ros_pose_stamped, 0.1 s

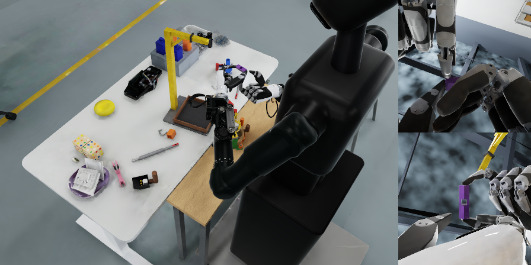R 324 -71 295, 53 21 82, 19 91 -36, 33, tips -15 117 192, -16 177 201, -26 128 150, -48 134 143, -69 139 137. L 350 -65 315, -18 -91 36, 94 -27 -21, 48, tips 58 121 193, 60 191 202, 60 135 146, 80 139 136, 101 145 128. Camera -145 775 1143, 40 -48 -78, -77 -64 0
right_pose: {position: {x: 0.3236, y: -0.0714, z: 0.2955}, orientation: {x: -0.153, y: 0.260, z: -0.144, w: 0.942}}
right_gripper: {position: 0.0329}
right_thumb: {thumb_x: -0.0146, thumb_y: 0.1173, thumb_z: 0.1922}
right_index: {index_x: -0.0158, index_y: 0.1765, index_z: 0.2006}
right_middle: {middle_x: -0.0263, middle_y: 0.1275, middle_z: 0.1497}
right_ring: {ring_x: -0.0477, ring_y: 0.1339, ring_z: 0.1435}
right_little: {little_x: -0.0688, little_y: 0.1393, little_z: 0.1373}
left_pose: {position: {x: 0.3497, y: -0.0653, z: 0.3148}, orientation: {x: 0.391, y: 0.406, z: -0.693, w: 0.450}}
left_gripper: {position: 0.0484}
left_thumb: {thumb_x: 0.0575, thumb_y: 0.1213, thumb_z: 0.1933}
left_index: {index_x: 0.0595, index_y: 0.1913, index_z: 0.2017}
left_middle: {middle_x: 0.0598, middle_y: 0.1354, middle_z: 0.1461}
left_ring: {ring_x: 0.0797, ring_y: 0.1393, ring_z: 0.1362}
left_little: {little_x: 0.1006, little_y: 0.1446, little_z: 0.1283}

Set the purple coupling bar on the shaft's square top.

right_pose: {position: {x: 0.3316, y: -0.0688, z: 0.3083}, orientation: {x: -0.153, y: 0.258, z: -0.145, w: 0.943}}
right_gripper: {position: 0.0317}
right_thumb: {thumb_x: -0.0146, thumb_y: 0.1177, thumb_z: 0.1921}
right_index: {index_x: -0.0158, index_y: 0.1763, index_z: 0.2005}
left_pose: {position: {x: 0.3499, y: -0.0654, z: 0.3148}, orientation: {x: 0.391, y: 0.406, z: -0.693, w: 0.450}}
left_gripper: {position: 0.0000}
left_thumb: {thumb_x: 0.0575, thumb_y: 0.1211, thumb_z: 0.1933}
left_index: {index_x: 0.0595, index_y: 0.1910, index_z: 0.2017}
